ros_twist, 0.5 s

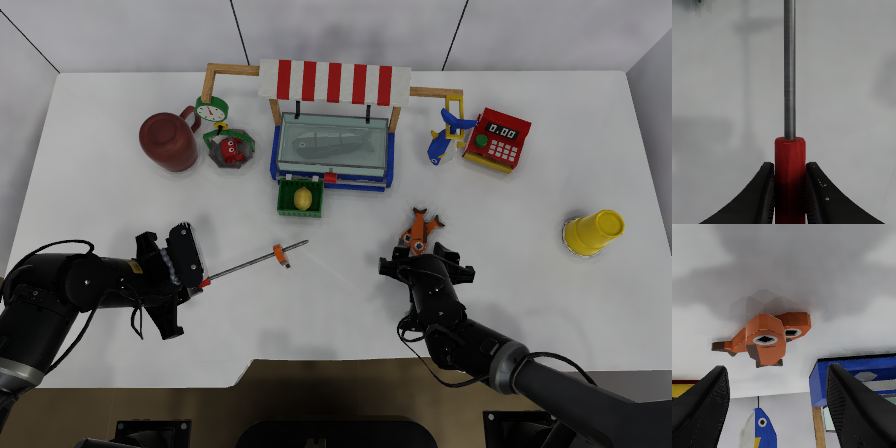R 310 -142 57, 69 -3 -73, 10 99 5, 54. L 243 212 123, 15 -28 -95, -94 -34 -4, 16. Camera 127 2 757, 31 -1 -95, -2 -100 0

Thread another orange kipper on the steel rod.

right_twist: {linear: {x: 0.000, y: 0.001, z: 0.000}, angular: {x: 0.01, y: -0.01, z: 0.00}}
right_gripper: {position: 0.054}
left_twist: {linear: {x: -0.004, y: 0.000, z: 0.000}, angular: {x: 0.00, y: 0.00, z: -0.01}}
left_gripper: {position: 0.000}
